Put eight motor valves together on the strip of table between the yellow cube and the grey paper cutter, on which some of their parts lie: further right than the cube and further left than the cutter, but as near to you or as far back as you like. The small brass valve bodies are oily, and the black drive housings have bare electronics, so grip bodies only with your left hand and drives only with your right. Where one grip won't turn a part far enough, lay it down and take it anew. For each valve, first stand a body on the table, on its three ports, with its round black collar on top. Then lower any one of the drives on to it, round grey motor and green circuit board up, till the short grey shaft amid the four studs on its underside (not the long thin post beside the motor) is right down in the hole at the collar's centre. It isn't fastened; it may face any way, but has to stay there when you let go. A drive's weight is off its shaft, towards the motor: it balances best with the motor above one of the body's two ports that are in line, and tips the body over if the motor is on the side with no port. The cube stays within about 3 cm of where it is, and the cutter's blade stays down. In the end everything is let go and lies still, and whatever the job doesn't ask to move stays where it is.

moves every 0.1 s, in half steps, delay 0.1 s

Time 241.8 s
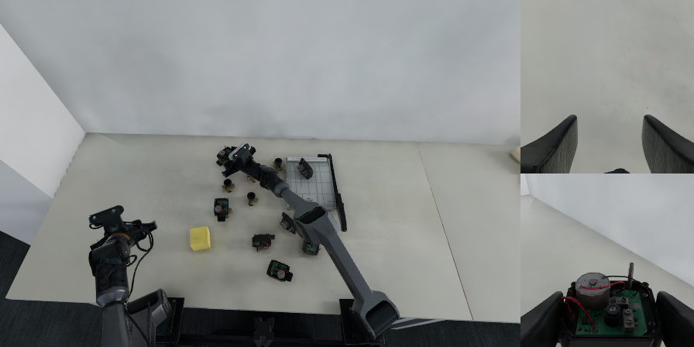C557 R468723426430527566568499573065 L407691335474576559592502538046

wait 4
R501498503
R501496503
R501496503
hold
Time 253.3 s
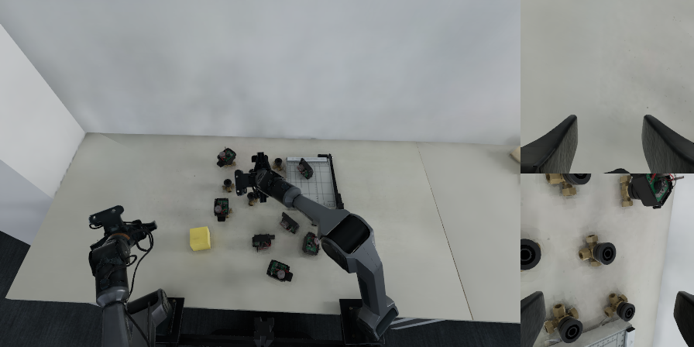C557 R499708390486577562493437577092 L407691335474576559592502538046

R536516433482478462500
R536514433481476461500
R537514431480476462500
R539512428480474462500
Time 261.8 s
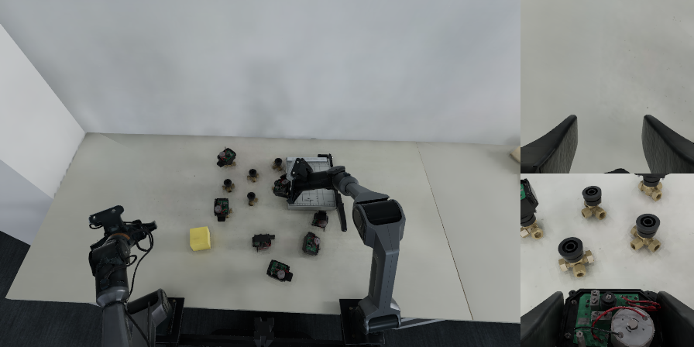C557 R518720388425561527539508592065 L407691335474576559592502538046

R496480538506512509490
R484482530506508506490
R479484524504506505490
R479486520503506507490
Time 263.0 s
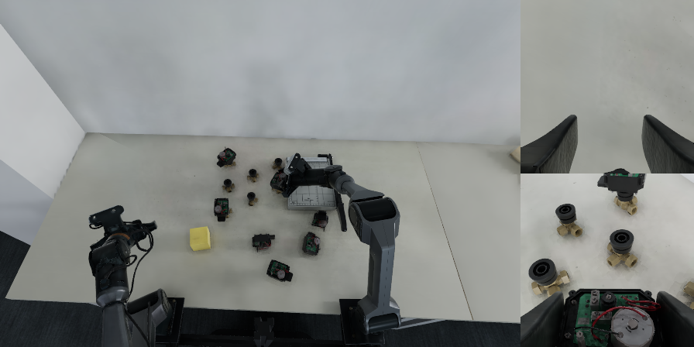C557 R516720394425557533546508589065 L407691335474576559592502538046

R489484509
R489484509
R491486506
R495490504
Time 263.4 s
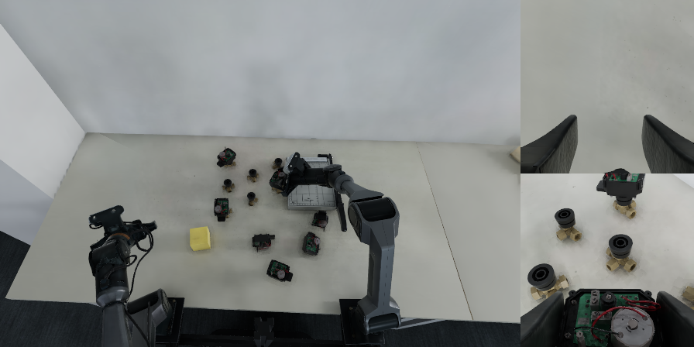C557 R515719395425556534546508588065 L407691335474576559592502538046

R497494501
hold
hold
R480492523505494503490
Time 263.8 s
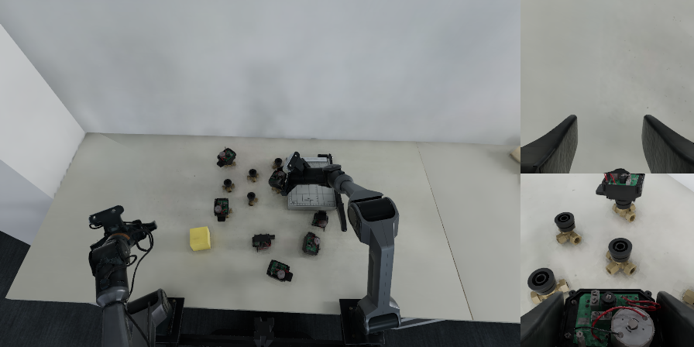C557 R515718395424555535546508588065 L407691335474576559592502538046

R459490542509488508490
R441490552511480512490
R434498545510474514490
R436502534508474513490
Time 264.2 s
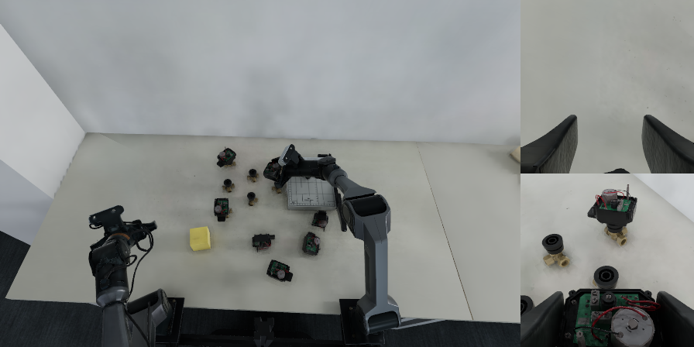C557 R508716405420549535542504591065 L407691335474576559592502538046

R443508520508476510490
R452510511509478508490
R461512505507480507490
R474510499504484505490
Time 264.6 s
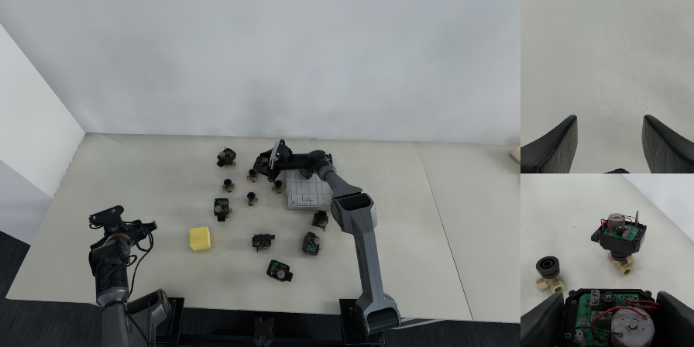C557 R500716410414542529533502594065 L407691335474576559592502538046

R481514497503488502490
R483514493502490501490
R484516494502490501490
R487514491502490501490
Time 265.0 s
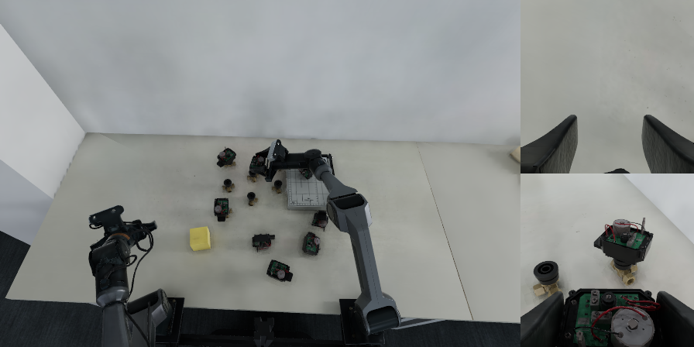C557 R496718411411539525527500596065 L407691335474576559592502538046

R491518492500492500490
R495520489498494499490
R497516491
R497514491
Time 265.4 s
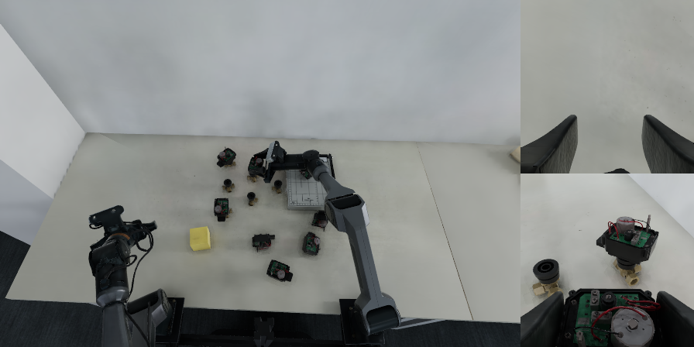C557 R494720411411538524526500597065 L407691335474576559592502538046

R497512491
R497510491
R498508492
R498508492
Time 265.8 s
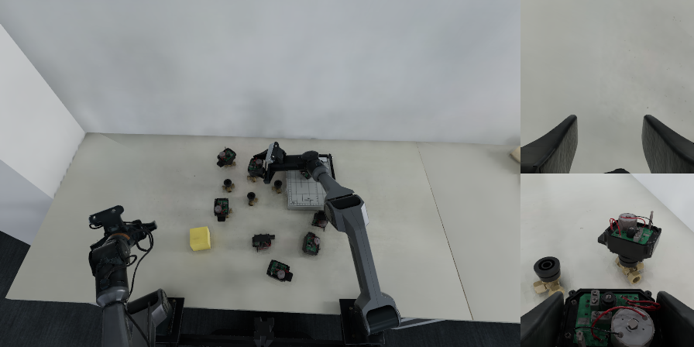C557 R494721411411539523526501597065 L407691335474576559592502538046

R498506492
R500506493
R500506493
R499506494
R501504496
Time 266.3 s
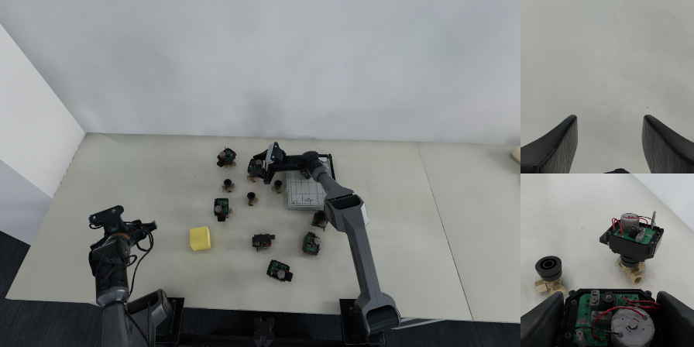C557 R494721411411539523525500597065 L407691335474576559592502538046

R501504498
hold
hold
hold
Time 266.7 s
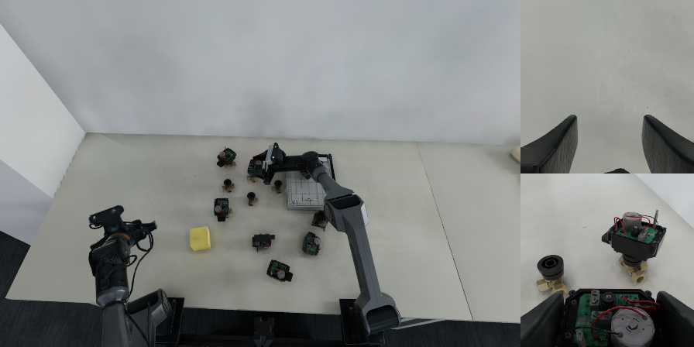C557 R494721410410539522524500597065 L407691335474576559592502538046

hold
hold
R498502499
R498504499
R498504499
R498504499
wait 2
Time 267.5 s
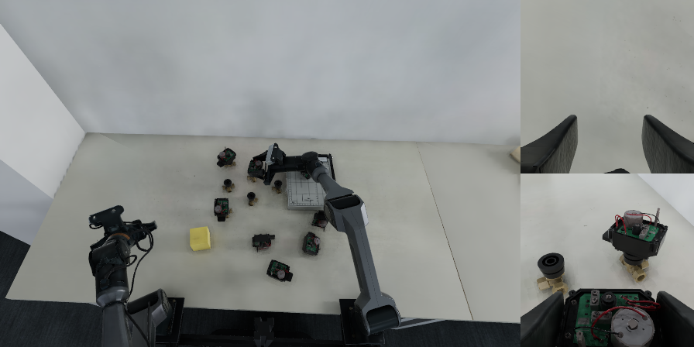C557 R494722410411539522524500597065 L407691335474576559592502538046

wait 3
R502504501
R502506501
R502510501498500499490
R502510501
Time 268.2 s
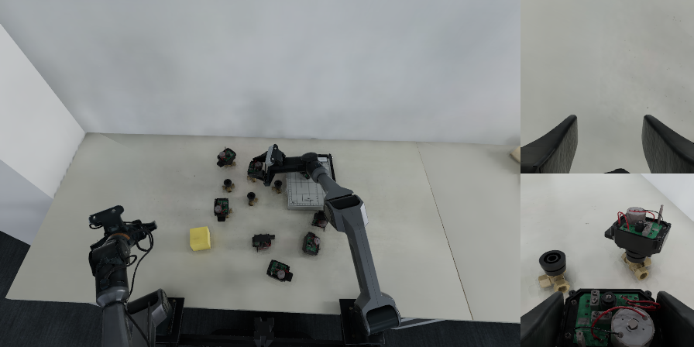C557 R493723409411539521523500597065 L407691335474576559592502538046

R502508501497502501490
R502506501
R502508501
R502506501
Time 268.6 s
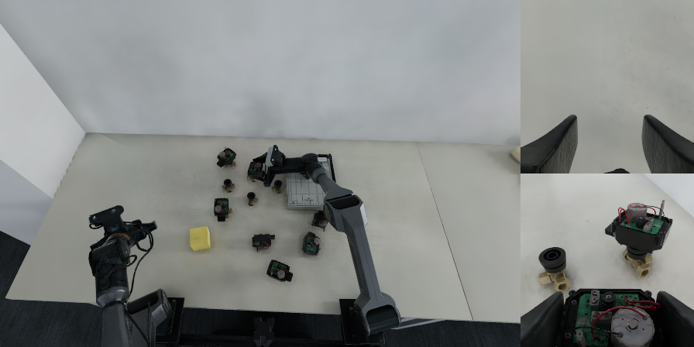C557 R494724409411540521523501597065 L407691335474576559592502538046

R502506501
R502506501
R502506501
R502506501
R502506501
R502506501
R502506501
R502504501
R502504501
R502504501
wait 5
R500502500498500499516
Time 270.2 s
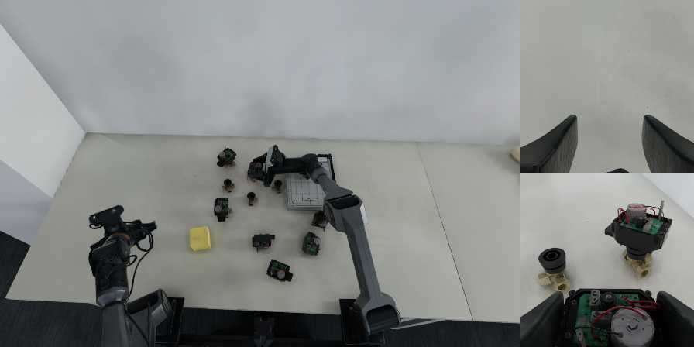C557 R494724409410539521524501597065 L407691335474576559592502538046

R500504500498500499516
R500502500498500499511
R499496502
R499490502
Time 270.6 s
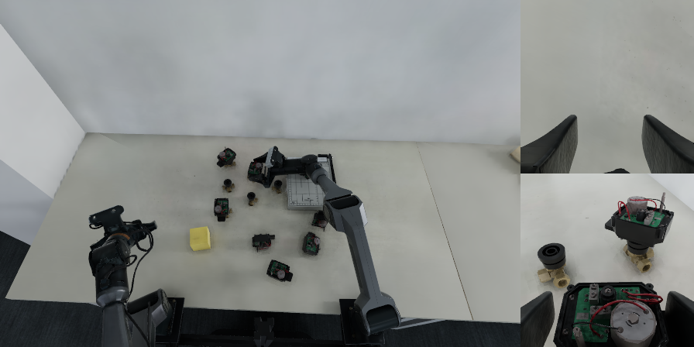C557 R494726409411540521524503597079 L407691335474576559592502538046

R499490502
R524470497
R548448489
R543426454498490492513
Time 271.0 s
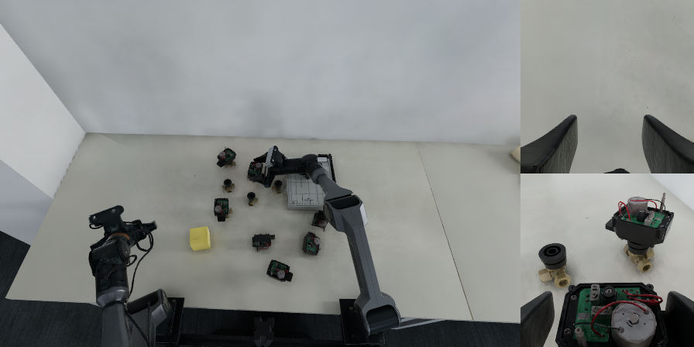C557 R495725409411541521524503597080 L407691335474576559592502538046

R533410423494482484513
R509422405490480479506
R496440403488480478500
R487458405487482477500
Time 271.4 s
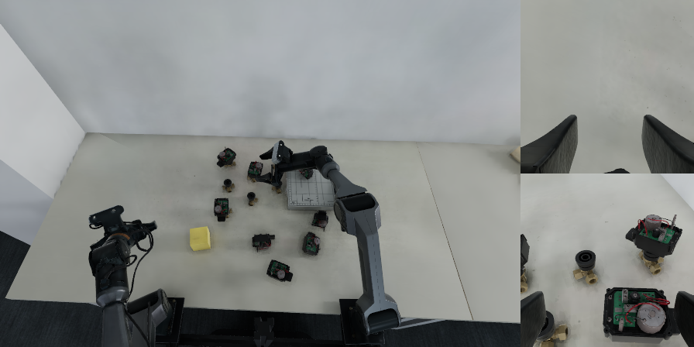C557 R500711399414549515518502598092 L407691335474576559592502538046

R488476429491486482500
R495478429490488479500
R500474421491488477500
R504470411489488473500
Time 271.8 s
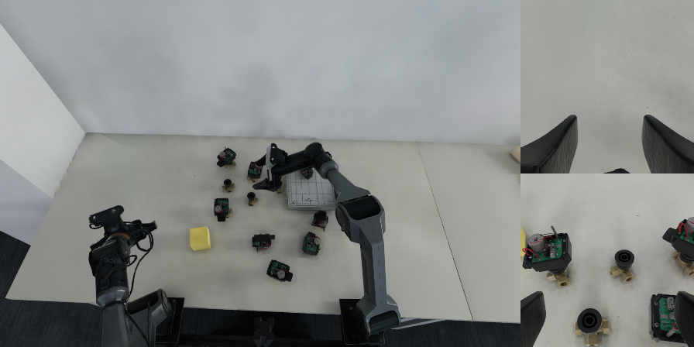C557 R497705388420559506511505599092 L407691335474576559592502538046

R503476432492490480500
R508476431493492478500
R518478423493494474500
R525474413494494469500
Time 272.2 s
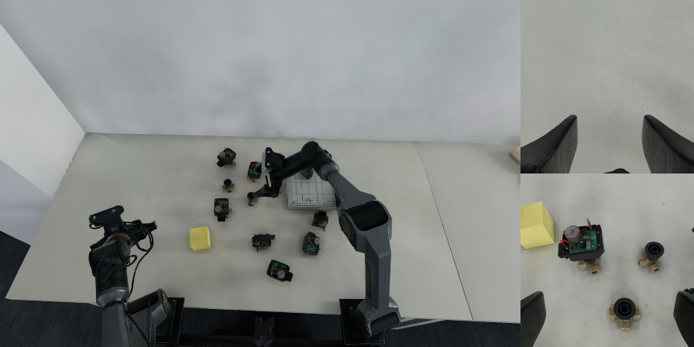C557 R498700377428569501507506600092 L407691335474576559592502538046

R533480411495496465500
R540488411494498462500
R539498425494500467500
R546514432493504464500
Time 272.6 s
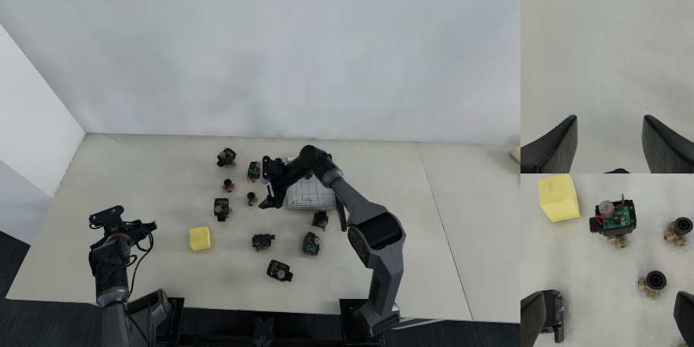C557 R503696364442581499507506600092 L407691335474576559592502538046

R555526433492506461500
R547526448492506468500
R551532450492506466500
R558536450491508463500
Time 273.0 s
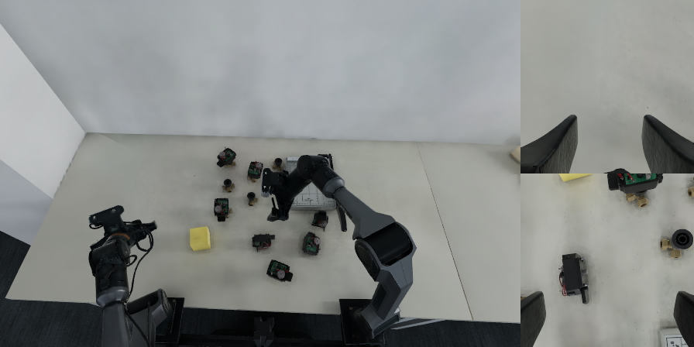C557 R510699355458591498511507599092 L407691335474576559592502538046

R550532454492506468500
R557530454496506466500
R567530454499508463500
R557524461498506467500
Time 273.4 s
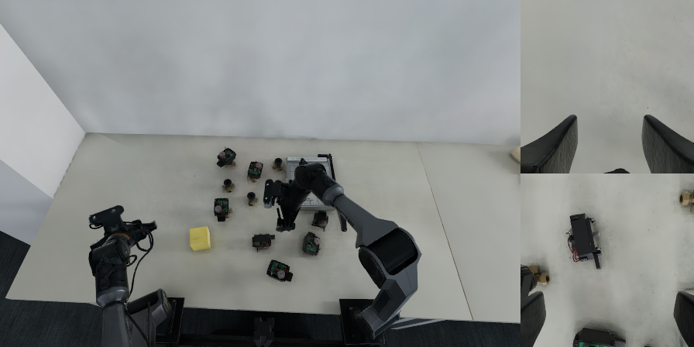C557 R518704348476597497516507599092 L407691335474576559592502538046

R563522463501508467500
R572522462503508463500
R560518468501506469500
R561516474504506469500
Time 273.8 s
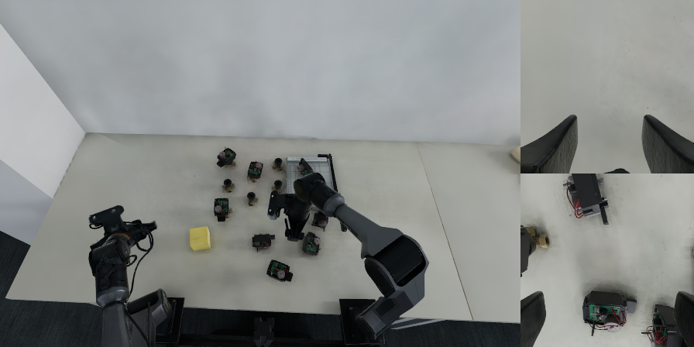C557 R527708343494600499521502598092 L407691335474576559592502538046

R561514474507506468500
R561512474507506468500
R546508482503504478500
R535514487498504482500
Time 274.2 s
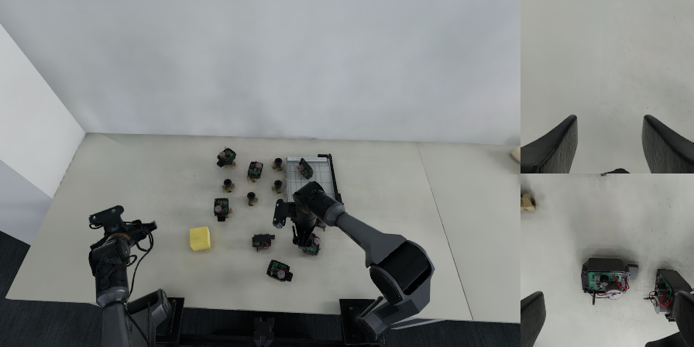C557 R535709340508600503523495597092 L407691335474576559592502538046

R528520487497502483500
R526524486495502482500
R526526486494502484500
R524524490493502486500
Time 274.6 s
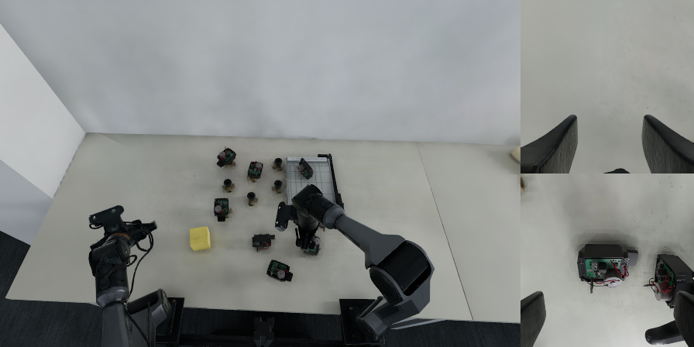C557 R539711339516599504524493597092 L407691335474576559592502538046

R522522488493502486500
R522522488493502486500
R522522488493502486500
R521520487493502488500
